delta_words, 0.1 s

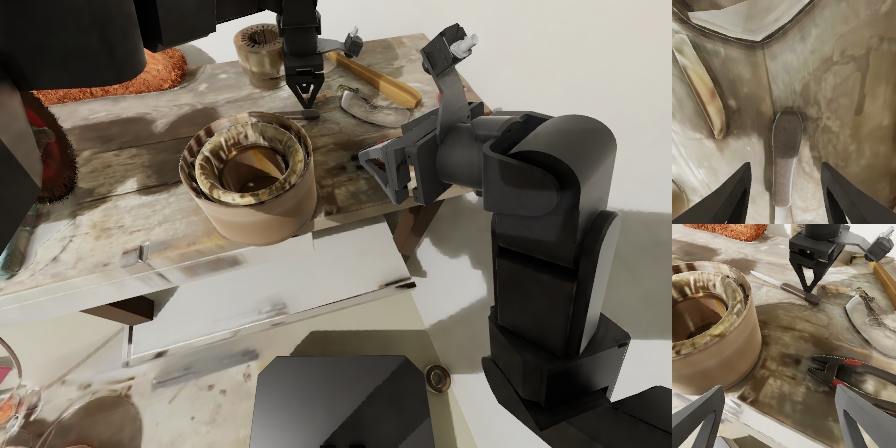R 66 240 253, -57 49 66, 76 1 65, 74. L -58 340 494, 0 100 0, 15 0 -99, 46. Base. Camera 392, 1 86 50, 100 -1 0

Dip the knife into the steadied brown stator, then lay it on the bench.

R open 1 L left 22 down 4 cw 1 open 1 B500500499
